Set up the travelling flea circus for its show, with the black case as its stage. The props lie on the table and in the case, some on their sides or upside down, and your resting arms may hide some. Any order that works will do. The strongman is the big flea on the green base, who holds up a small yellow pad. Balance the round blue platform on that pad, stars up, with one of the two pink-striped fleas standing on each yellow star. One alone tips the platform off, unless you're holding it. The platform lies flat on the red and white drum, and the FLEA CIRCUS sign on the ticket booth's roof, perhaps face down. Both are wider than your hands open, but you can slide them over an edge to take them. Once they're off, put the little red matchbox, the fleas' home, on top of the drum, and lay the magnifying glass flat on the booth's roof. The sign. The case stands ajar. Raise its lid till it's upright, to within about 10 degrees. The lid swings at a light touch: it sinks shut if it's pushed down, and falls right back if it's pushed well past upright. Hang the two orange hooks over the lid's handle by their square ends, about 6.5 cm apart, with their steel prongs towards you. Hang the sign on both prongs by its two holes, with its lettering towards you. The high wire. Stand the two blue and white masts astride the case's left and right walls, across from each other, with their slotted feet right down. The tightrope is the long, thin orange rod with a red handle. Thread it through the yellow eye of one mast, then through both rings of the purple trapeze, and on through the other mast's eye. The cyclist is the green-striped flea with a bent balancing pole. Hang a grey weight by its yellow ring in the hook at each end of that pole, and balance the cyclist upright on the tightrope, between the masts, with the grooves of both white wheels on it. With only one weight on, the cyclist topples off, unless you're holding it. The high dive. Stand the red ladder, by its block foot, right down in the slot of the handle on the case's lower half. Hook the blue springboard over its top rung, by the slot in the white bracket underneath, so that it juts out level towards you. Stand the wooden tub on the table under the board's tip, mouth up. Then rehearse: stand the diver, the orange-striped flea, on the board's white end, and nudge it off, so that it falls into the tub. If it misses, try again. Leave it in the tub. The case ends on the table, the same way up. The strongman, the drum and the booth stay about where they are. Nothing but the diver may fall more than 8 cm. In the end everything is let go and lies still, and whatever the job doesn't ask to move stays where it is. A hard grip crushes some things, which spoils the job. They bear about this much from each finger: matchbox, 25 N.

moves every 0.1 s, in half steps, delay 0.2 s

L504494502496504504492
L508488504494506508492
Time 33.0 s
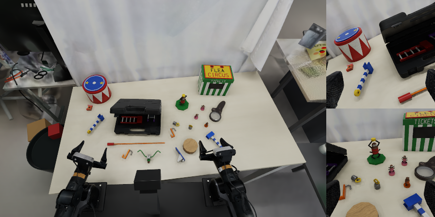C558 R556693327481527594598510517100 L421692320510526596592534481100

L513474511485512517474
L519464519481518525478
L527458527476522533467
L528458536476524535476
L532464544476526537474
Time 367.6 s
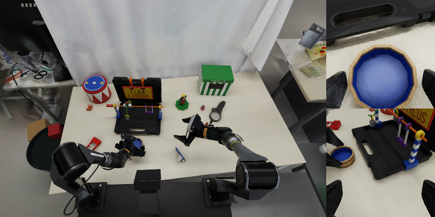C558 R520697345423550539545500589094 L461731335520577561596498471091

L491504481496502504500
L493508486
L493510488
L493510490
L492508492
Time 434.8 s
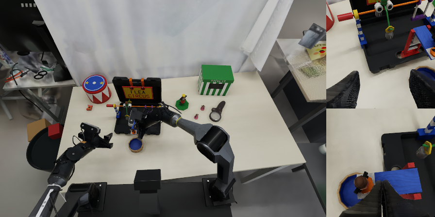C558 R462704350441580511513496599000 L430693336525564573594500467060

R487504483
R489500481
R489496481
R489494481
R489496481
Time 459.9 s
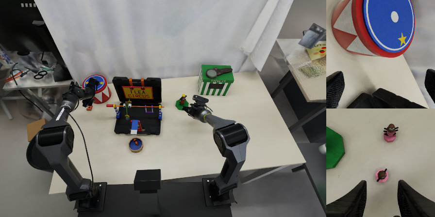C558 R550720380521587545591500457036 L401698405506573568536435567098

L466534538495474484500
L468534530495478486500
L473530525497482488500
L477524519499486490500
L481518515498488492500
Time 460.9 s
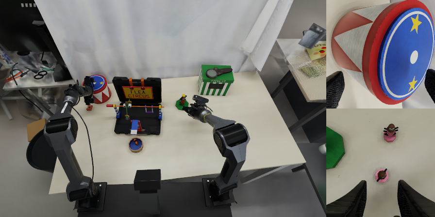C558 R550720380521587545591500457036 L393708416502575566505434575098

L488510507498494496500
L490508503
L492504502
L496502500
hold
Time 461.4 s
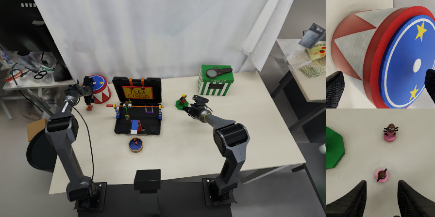C558 R550720380521587545591500457036 L391710417501576565501435576098

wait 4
L496504500
L498506500
L498512500
L498514500
L498514500
L498518502
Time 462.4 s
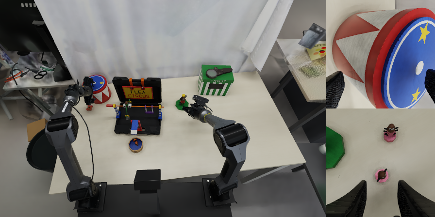C558 R550720380521587545591500457036 L391711417501576564501436576098

L498522500
L500522500
L500522498
L500522498
L500518498
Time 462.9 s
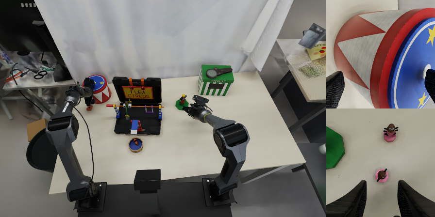C558 R550720380521587545591500457036 L390714417501576564501436576098

L500514500
L500514498
L500514498
L500514496
L500514496
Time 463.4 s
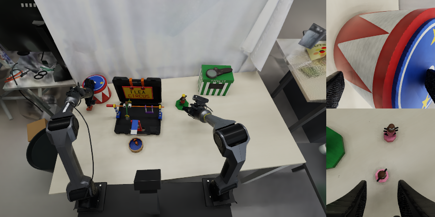C558 R550720380521587545591500457036 L390715417501576565501435576098

L500514496
L500512496
L500512496
L502510494
L502510496
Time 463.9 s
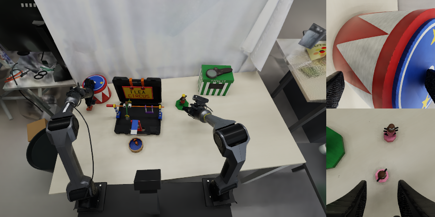C558 R550720380521587545591500457036 L390715418501575566502434575098

L502510496
L502510494
L502508496
L500500500500500500500
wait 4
L500502500
L500504498
L500506500
L500506494
L501506488
L501508476
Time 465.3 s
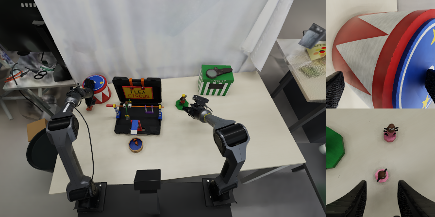C558 R550720380521587545591500457036 L390715418500575567501433575098

L500510464
L500510456
L501510452
L501514452
L500514454
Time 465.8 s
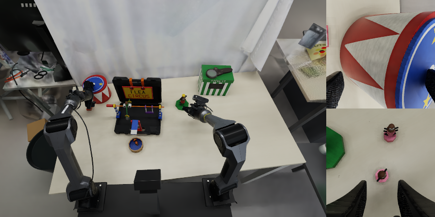C558 R550720380521587545591500457036 L390715413500573568501432573099

L502514462494502500500
L502514468494502500500
L502510470494502500500
L502514470494504498500
L503516472494504498500
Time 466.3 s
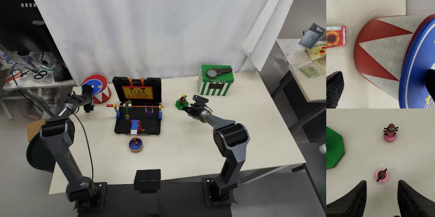C558 R550720380521587545591500457036 L389715407499573568501432573099

L503516476
L505516476
L505518474
L505516478
L505518482494502498500
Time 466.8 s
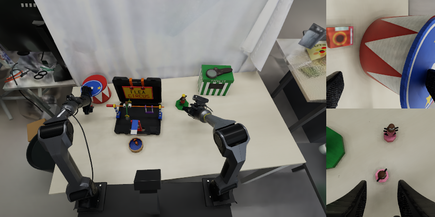C558 R550720380521587545591500457036 L389716404499573568501432573099

L505518486494502498500
L505518486494502498500
L500500500500500500500
hold
hold
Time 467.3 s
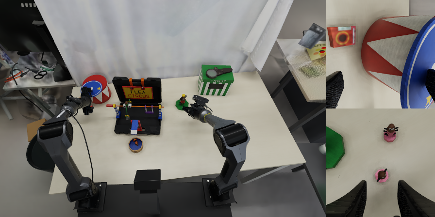C558 R550720380521587545591500457036 L389716404499573568501432573099

L502502498
L502504498
L502504498
L502502498
L502502498
L502502498
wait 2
R502508504 L500498500
R504516506 L500492500
R505534512 L500482500
R507552518 L500470500
R511556519 L501464490
R513552519 L499456482
R511542519 L498454464
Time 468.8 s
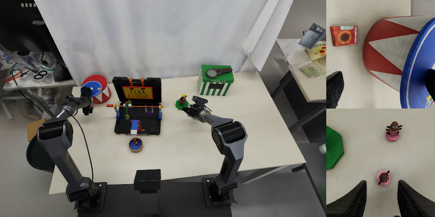C558 R550725382521587545591500458036 L389715403499574567500433574099

R511536519 L497452448508500502500
R509528517 L495448448510498509500
R505518516 L492446456513498513500
R503508514 L491446481515496513500
R501504512 L486448505521494523500
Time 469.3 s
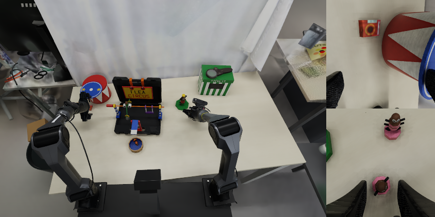C558 R552733384521587544591499458036 L390714390501578563500437578099

R501502512 L485448519526488533500
R501500510 L486448531538488540500
R501500510 L494444542546492541500
R501500510502500500471 L495440548556498531500
R502500508500500500471 L497440550563502521500
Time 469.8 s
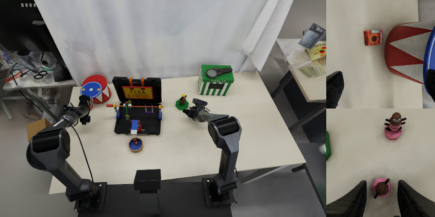C558 R553734384521587544591499458036 L389714387486572568507432573099

R500500504500500500485 L503446550564510507500
R500500502500500500494 L508448546560512497500
R500500500500500500494 L510450539546512496500
R500500500500500500494 L504448534545514490500
L502450532547516484500
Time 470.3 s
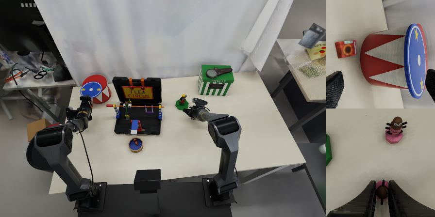C558 R553734385521587545591499458014 L388712393482547586514414550099

L504450532549520477500
L508452530547522475500
L509452525539520480500
L507450522533516486500
L503446522526510493500
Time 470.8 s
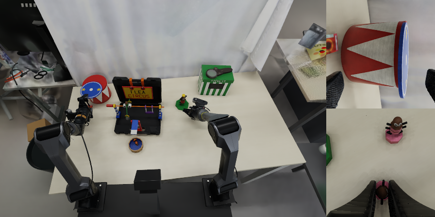C558 R553734385521587545591499458014 L388712396495529595503405530099

L501444522522506499500
L501446520518502503500
L501448518518502505500
L501448518518502505500
L499448518518502505500
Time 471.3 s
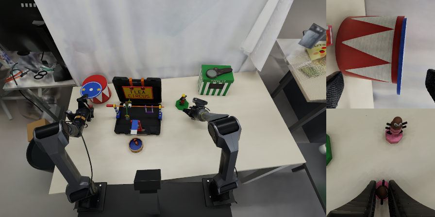C558 R553734385521587545591499458014 L389712397501525597498403525099

L499456516516502505500
L501466510510500503500
L502478504506500502500
L500488502
L498496502
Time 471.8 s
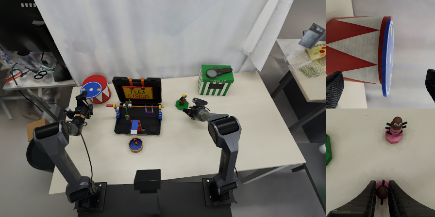C558 R553734385521587545591499458014 L388707399501518598500402518099

hold
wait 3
L502502502502500500492
L504502506504500500492
L505504512506502500476
L507510516508502498479
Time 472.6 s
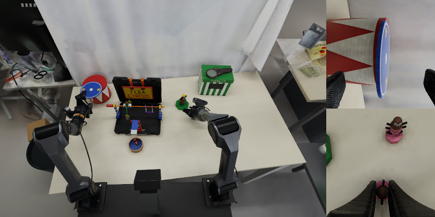C558 R553734385521587545591499458014 L388705399501516599501401516094

L507516518510502499470
L507516518510502499479
L505514514506502498490
L505514514504500498482
L505514516504500500483
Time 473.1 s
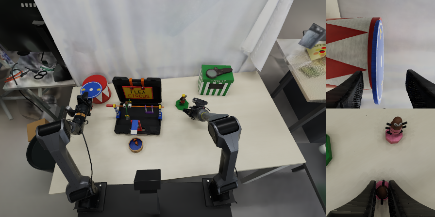C558 R553734385521587545591499458014 L388705403501509600501400509052

L505516512502500500492
L505516510502502500491
L504514508502502498491
L504514506500502498495
L504512502
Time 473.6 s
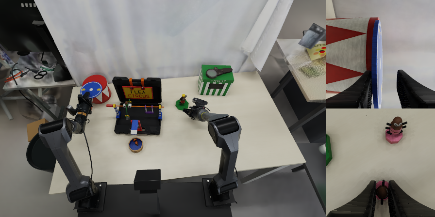C558 R553734385521587545591499458014 L388705405501505600501400505028

L504512500
L504514500
L506514500498502498475
L504512500498500498475
L504506500500500500490
